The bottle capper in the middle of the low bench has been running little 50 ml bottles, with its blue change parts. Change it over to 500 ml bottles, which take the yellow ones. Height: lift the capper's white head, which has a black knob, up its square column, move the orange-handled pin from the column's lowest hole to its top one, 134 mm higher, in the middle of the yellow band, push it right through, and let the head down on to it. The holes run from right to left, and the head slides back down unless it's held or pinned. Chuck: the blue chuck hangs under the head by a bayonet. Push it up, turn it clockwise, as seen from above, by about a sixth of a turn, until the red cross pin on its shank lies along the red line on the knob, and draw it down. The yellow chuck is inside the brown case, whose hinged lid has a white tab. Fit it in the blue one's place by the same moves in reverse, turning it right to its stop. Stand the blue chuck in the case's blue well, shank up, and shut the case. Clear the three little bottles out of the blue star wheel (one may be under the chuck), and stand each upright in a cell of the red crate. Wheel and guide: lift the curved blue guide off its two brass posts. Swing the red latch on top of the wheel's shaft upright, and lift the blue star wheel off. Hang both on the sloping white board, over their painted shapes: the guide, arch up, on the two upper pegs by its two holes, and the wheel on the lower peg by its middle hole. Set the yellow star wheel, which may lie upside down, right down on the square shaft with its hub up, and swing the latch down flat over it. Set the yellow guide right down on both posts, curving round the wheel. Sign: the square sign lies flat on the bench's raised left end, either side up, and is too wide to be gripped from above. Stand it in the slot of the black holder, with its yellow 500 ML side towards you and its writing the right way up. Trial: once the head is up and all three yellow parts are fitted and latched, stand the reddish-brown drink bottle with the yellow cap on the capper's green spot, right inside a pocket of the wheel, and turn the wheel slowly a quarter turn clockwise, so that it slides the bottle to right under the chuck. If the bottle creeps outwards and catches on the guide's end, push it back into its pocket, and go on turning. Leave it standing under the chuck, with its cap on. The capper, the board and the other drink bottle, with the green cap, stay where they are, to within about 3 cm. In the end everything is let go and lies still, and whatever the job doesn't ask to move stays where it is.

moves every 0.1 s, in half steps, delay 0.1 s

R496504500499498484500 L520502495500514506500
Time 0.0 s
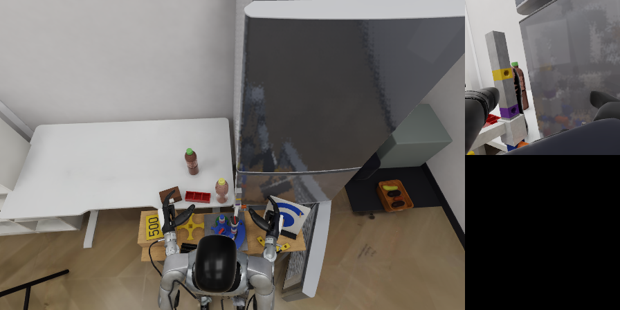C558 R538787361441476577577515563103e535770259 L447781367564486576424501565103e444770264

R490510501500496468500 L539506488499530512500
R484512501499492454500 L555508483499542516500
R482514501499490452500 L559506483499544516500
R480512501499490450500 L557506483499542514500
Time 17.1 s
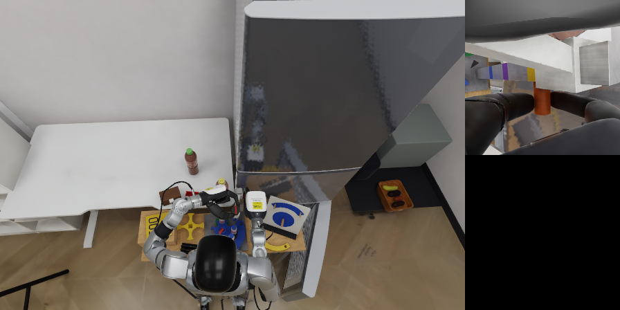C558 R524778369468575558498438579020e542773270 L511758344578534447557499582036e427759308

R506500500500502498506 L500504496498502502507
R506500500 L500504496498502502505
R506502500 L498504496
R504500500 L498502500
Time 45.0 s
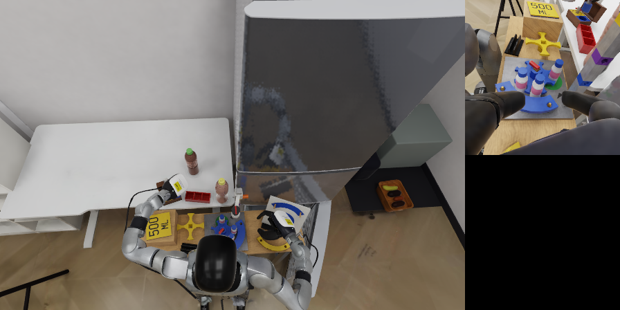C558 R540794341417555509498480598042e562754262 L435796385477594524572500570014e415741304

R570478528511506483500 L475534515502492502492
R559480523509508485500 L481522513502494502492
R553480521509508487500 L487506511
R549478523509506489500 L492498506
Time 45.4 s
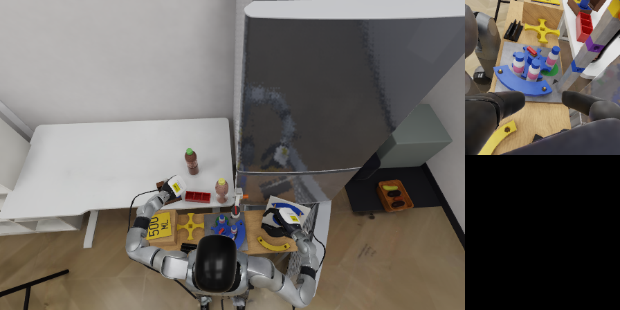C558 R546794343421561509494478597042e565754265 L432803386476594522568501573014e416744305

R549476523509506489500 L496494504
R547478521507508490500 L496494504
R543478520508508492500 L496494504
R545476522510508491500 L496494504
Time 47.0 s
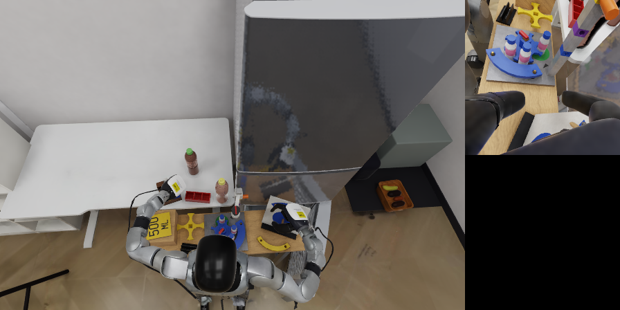C558 R555790348427567514494473596042e567752269 L431803387475594523568501573014e417744306

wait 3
L500506500
L500512502
L500516502
L502518500
L502520496
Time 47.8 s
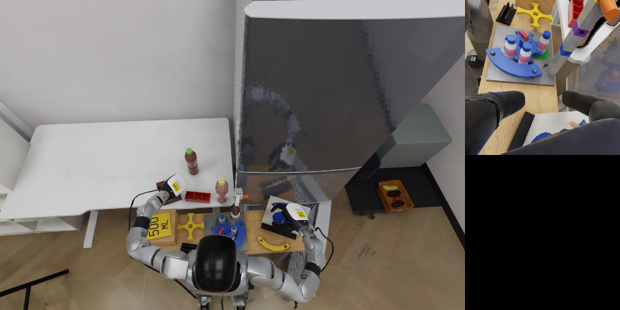C558 R555790348427567514494473596042e567752269 L431803388475594524568500573014e417745306

L502524494
L502530492
L501536490
L501536486494500502492
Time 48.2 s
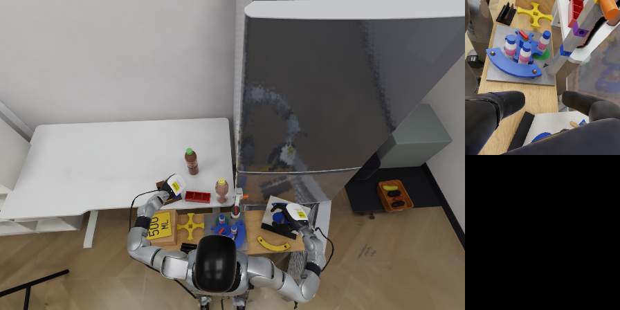C558 R555790348427567514494473596042e567752269 L431803390476593526568497573014e417745306

L500500500500500500492
L500500500
L500504496
L504504500
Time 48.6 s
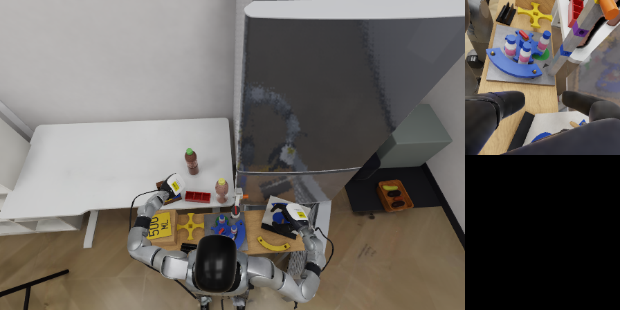C558 R555790348427567514494473596042e567752269 L430803390474593527568497574014e417745306

L506504498
L506506498
L508504498
L506504498
L506506498
L506504498
L504502498
L504502498
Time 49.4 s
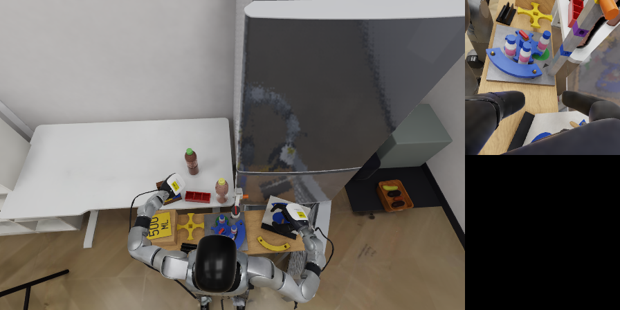C558 R555790348427567514494473596042e567752269 L430803390475593527568497574014e418745307

L504502498
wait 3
L504502494
L505504488496498500492
L507504486494498500492
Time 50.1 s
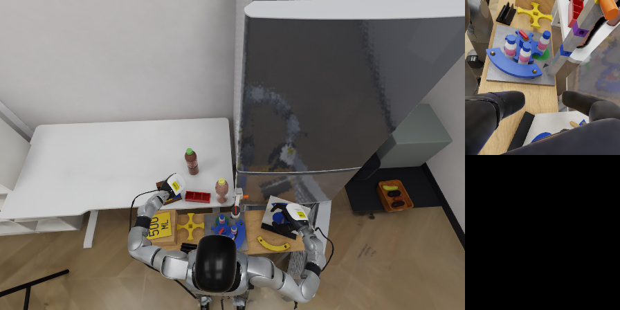C558 R555790348427567514494473596042e567752269 L431803390475593527568497573014e418745307

L503504484492498500492
L499506486492498500492
L495506490
L492508496
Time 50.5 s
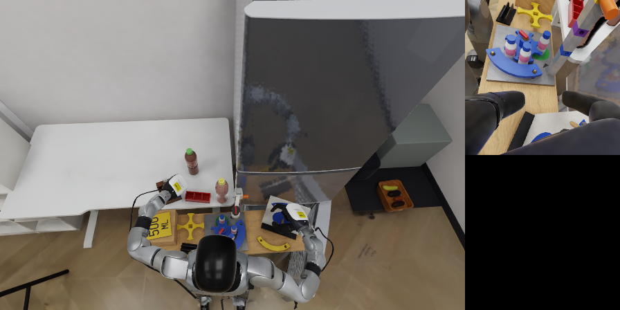C558 R555790348427567514494473596042e567752269 L433804388475594523568500574014e417745306

L494508498
L496512500
L496514500
L494518500
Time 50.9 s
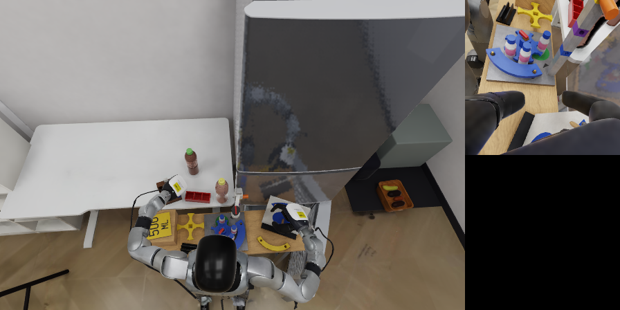C558 R555790348427567514494473596042e567752269 L432805387476595522567500574014e418746306

L492516500
L492512500
L492512500
L492514502
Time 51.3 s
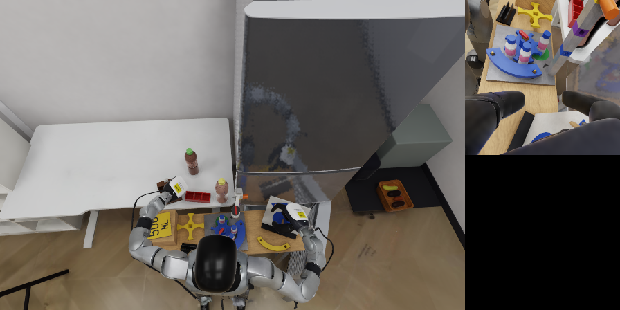C558 R555790348427567514494473596042e567752269 L433808387476595522567500574014e418747306

L492514502
L490516503
L492514502
L490516503
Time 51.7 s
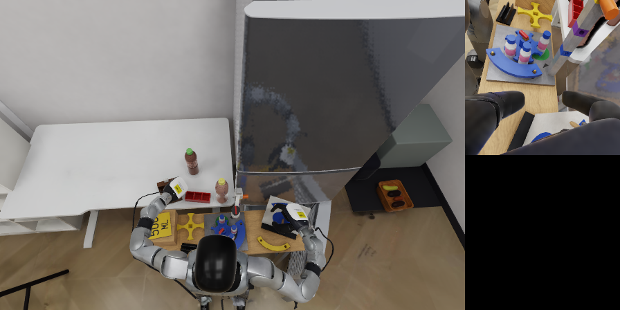C558 R555790348427567514494473596042e567752269 L433810387477595522567499574014e419748307

L490514499
L490514495
L500500500500500500492
hold
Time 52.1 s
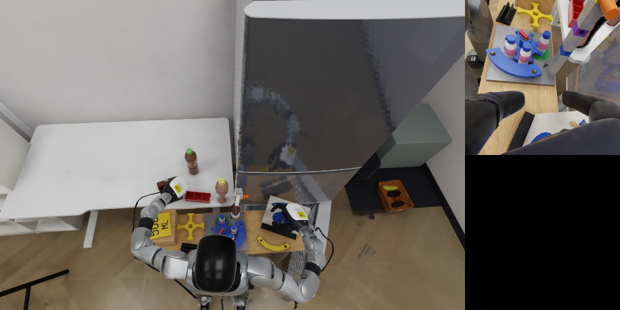C558 R555790348427567514494473596042e567752269 L433810388477594524567498574014e419748307

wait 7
L500502500500500500527
L500502500500500500527
L500502500500500500515
L496498502502500502505
L494496502
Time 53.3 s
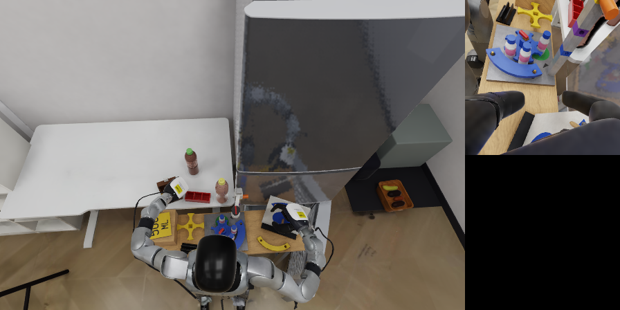C558 R555790348427567514494473596042e567752269 L434810388478595523568498574027e419749307

L494496502
L496496502
L496480502
L498466502
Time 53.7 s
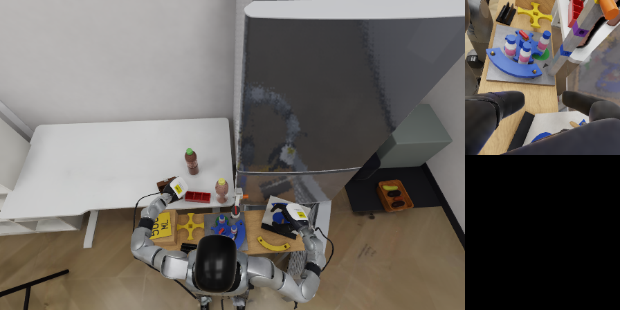C558 R555790348427567514494473596042e567752269 L433810388477594524568498574027e419748306

L519458481498498496521
L544456462497496490521
L542464470499496490513
L550472471501496488505
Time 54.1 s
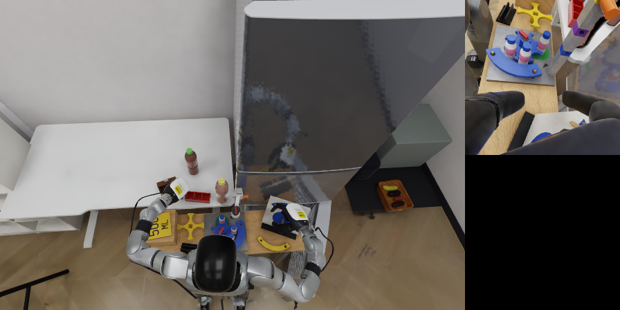C558 R555790348427567514494473596042e567752269 L435806383477595521567500575043e416747303

L554486465499492486500
L561490451497492484500
L544486470499494488500
L548488471501494488500
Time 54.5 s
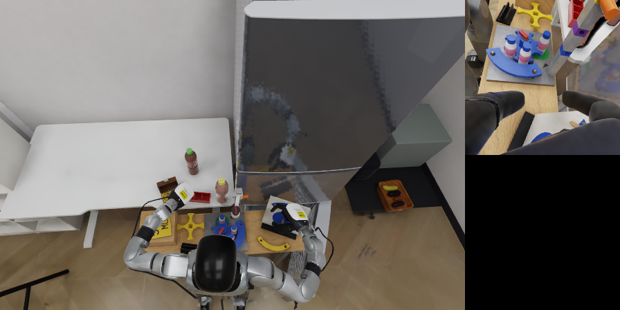C558 R555790348427567514494473596043e567752269 L444805376482597518564497577043e415748297

L556494465499492486500
L570496454497490482500
L550492471499494488500
L551494473497492488500
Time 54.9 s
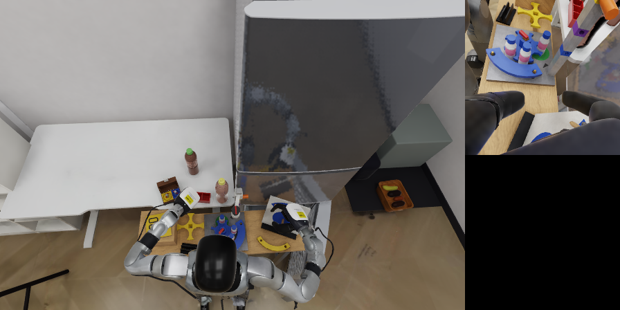C558 R555790348427567514494473596043e567752269 L453805369489598516560494580043e416751293

L558498469497492486500
L576502458495490482500
L552502469495496490500
L557502473495494490500
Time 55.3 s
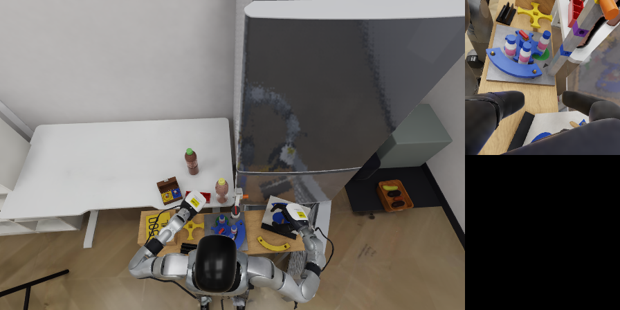C558 R555790348427567514494473596043e567752269 L463804364498599513554490584043e419757290

L564506470495494488500
L584506467495492484500
L557504475497496490500
L561504481495496488500
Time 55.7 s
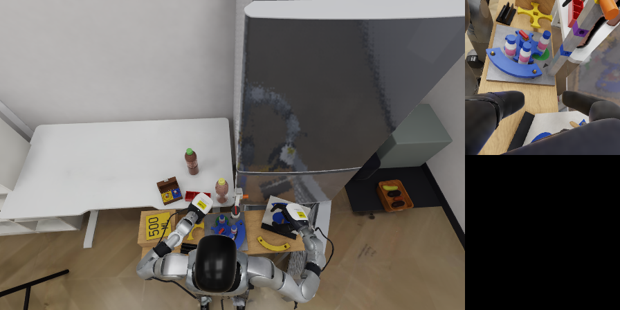C558 R555790348427567514494473596043e567752269 L474805360505599510548489587043e425763290

L569504486495494486500
L583504485493492482500
L561506487495494490500
L543518490498498494500
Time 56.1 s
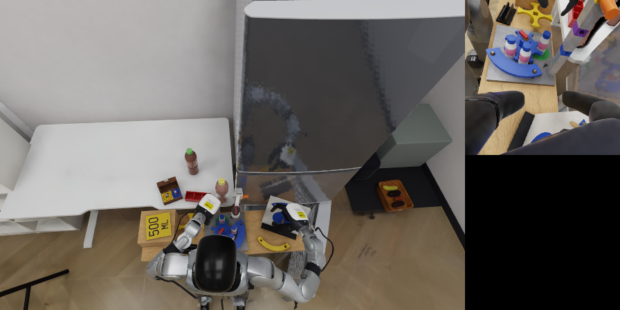C558 R555790348427567514494473596043e567752269 L484805359514599507542488590043e432769291

L536528492
L534530494500502496500
L532524492
L530518490
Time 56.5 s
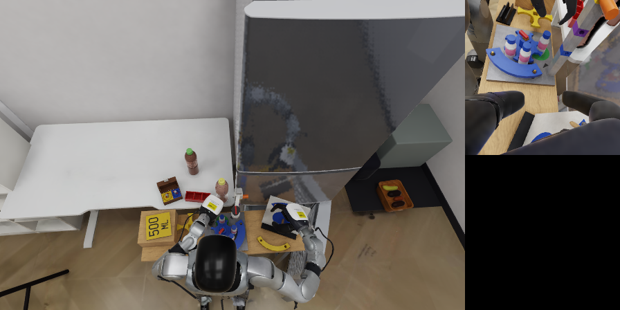C558 R555790348427567514494473596043e567752269 L488810359515599506539488591043e436771291

L528516490
L528514490500504496500
L528514490
L528512490500504496500
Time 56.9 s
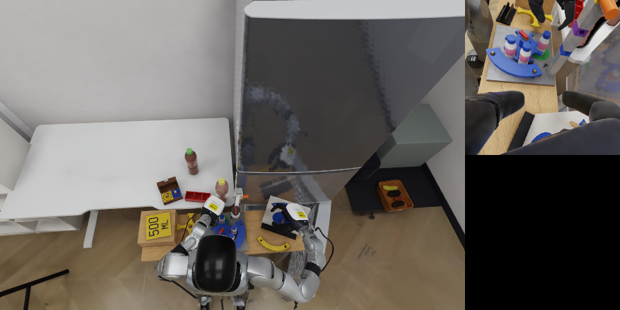C558 R555790348427567514494473596043e567752269 L489813359516599506538489592043e438772290

L529510488502506496500
L525504487502506496500
L523498487502506498500
L523496489502506498500
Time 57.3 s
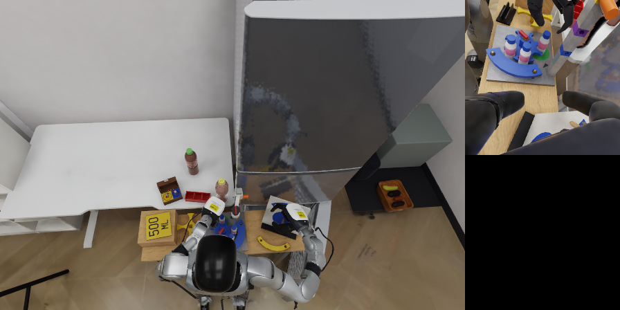C558 R555790348427567514494473596043e567752269 L490815359517598505538488592044e439772290

L523496489502506498500
L521496489502506498500
L516496491
L512496495
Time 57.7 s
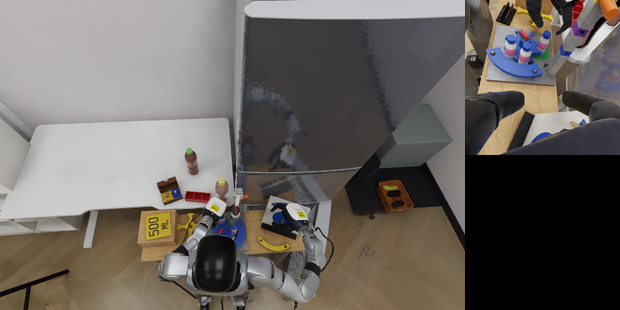C558 R555790348427567514494473596043e567752269 L491815359517598505539488591044e439772290

L508496498
L504498498
hold
hold
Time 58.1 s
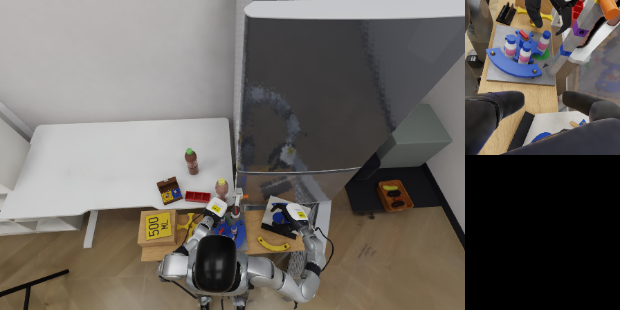C558 R555790348427567514494473596043e567752269 L492815358518598506540487591044e439773290

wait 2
L502512500
L502520500
L502526500
L500524498
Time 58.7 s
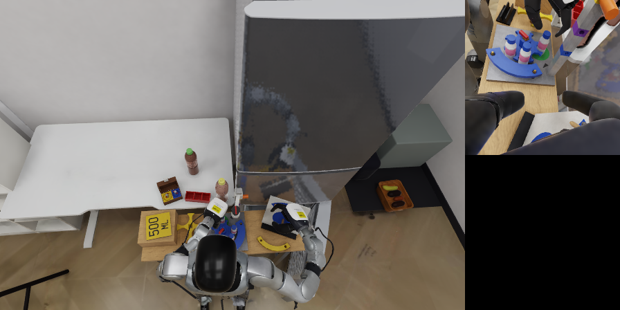C558 R555790348427567514494473596043e567752269 L493816358518598506540487591044e440773289

L502520498
L500520498
L500520500
L500520500
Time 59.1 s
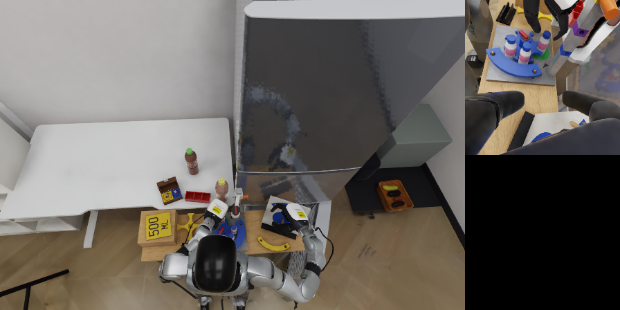C558 R555790348427567514494473596043e567752269 L493819358518598506540487591044e441773289

L502518498
L502512498
L500506498
L500504498
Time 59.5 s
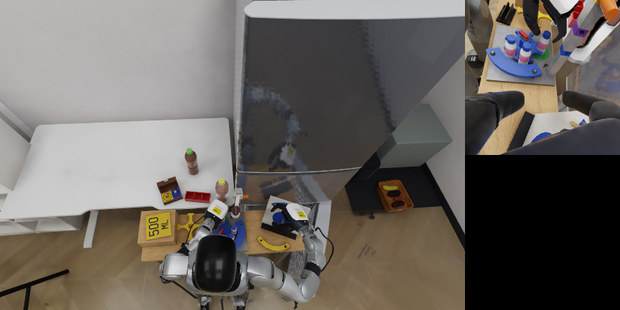C558 R555790348427567514494473596043e567752269 L493821358518598506540487591044e441773289

hold
L500504498498500500460
L500502498498500500460
L500502500500500500475
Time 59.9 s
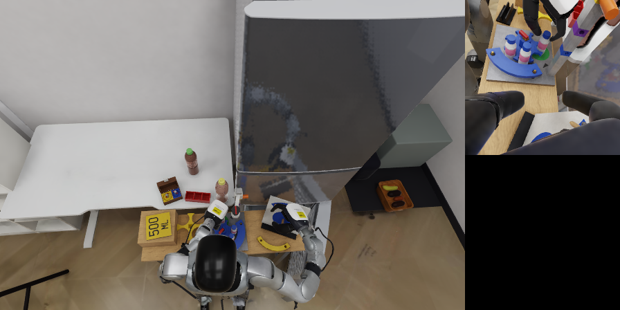C558 R555790348427567514494473596043e567752269 L493822358518598506540487591025e441773289

L500502500500500500485
L500500500500500500485
L500500498500500500485
hold
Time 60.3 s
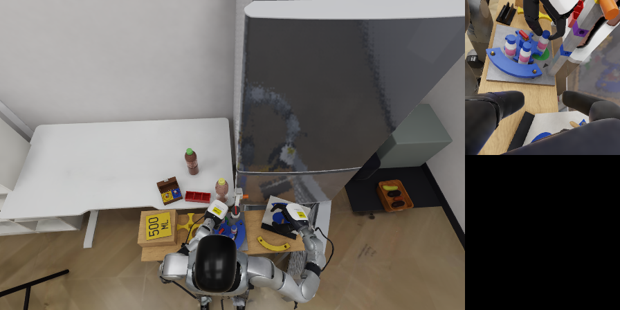C558 R555790348427567514494473596043e567752269 L493822358518598506540487591021e441773289

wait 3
L500488500
L500478500
L500468502
L498464504
L486448501
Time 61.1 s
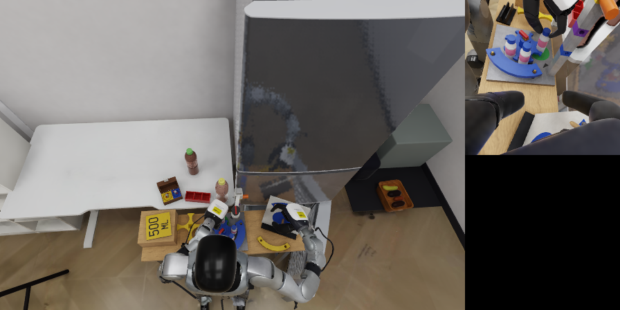C558 R555790348427567514494473596043e567752269 L494818357518598506540487591021e440773289

L474434497500498500490
L454436495500494500490
L438444495502490498490
L426452496502488500490
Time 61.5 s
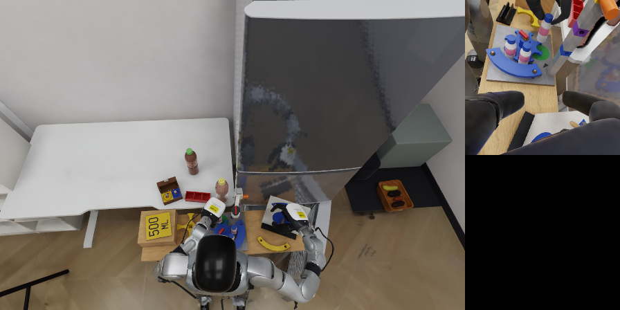C558 R555790348427567514494473596043e567752269 L488810356517598505539489591021e436771288

L448464501504492498490
L441448521504488498490
L422432536502482498490
L422414566502476500490
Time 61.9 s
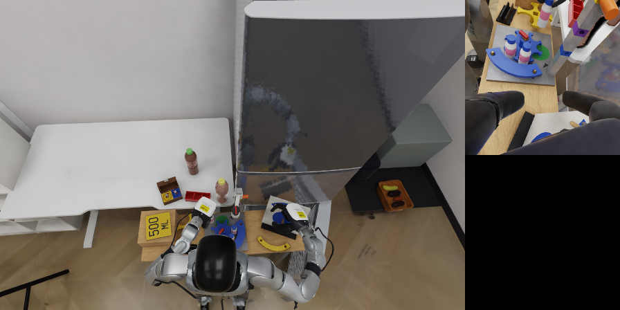C558 R555790348427567514494473596043e567752269 L478804356516599506534489593021e430768287

L441408587504474498490
L469424592504478498490
L480448581500480498490
L490466569498484498490
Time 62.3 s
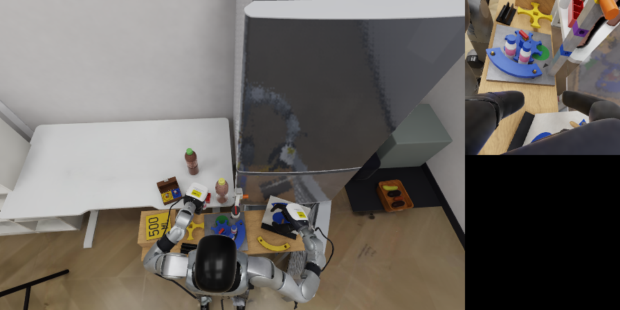C558 R555790348427567514494473596043e567752269 L471790369516598510524487596021e428764298

L489474557498486500490
L490494545498488500490
L494510534500492500490
L494516530502492500490
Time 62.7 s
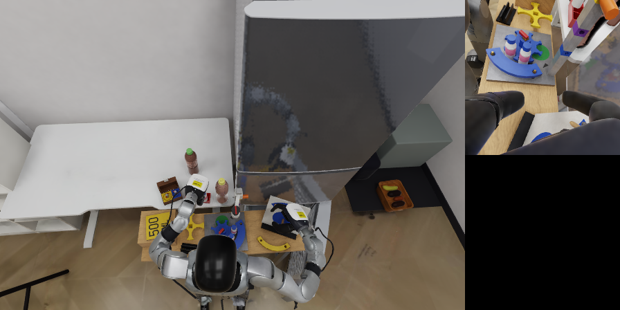C558 R555790348427567514494473596043e567752269 L471788377516598508519489598021e432763307

L494506530506494502490
L494502528506494502490
L492498529506494502490
L494496528506494500490
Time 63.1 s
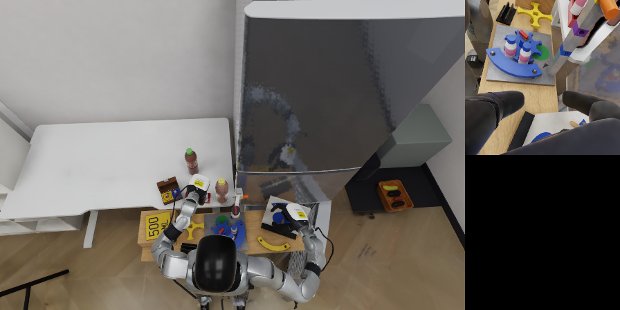C558 R555790348427567514494473596043e567752269 L472792379515599507518490598021e434764307

L494496528506494500490
L494496528506496500490
L491490525506496502490
L491486521506496502490
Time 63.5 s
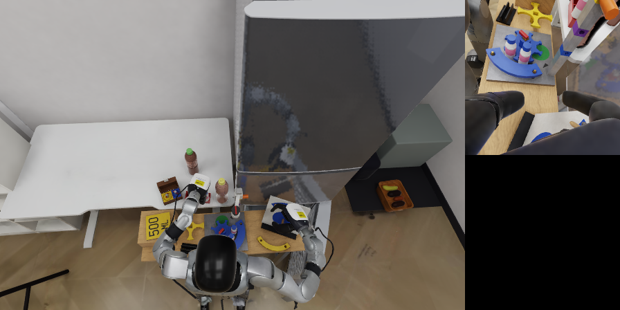C558 R555790348427567514494473596043e567752269 L473794381515599507517490598021e435765308

L493484516506496500490
L491484515506496500490
L489484515506496500490
L489484515506496500490
L491486515506496500490
